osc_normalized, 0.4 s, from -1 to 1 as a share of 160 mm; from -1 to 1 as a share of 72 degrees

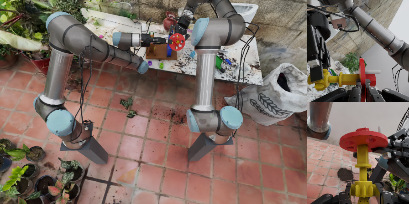R 512 -181 190, -82 44 -37, 32 88 35, 45. L 450 -140 255, -3 -100 -5, -68 -1 73, 9. Camera -341 3 944, 49 -4 -87, -4 -100 2

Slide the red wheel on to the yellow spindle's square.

[0.000, 0.000, 0.000, 0.000, 0.000, 0.000, 0.88, 0.064, 0.000, -0.070, 0.000, 0.000, 0.000, 1.00]
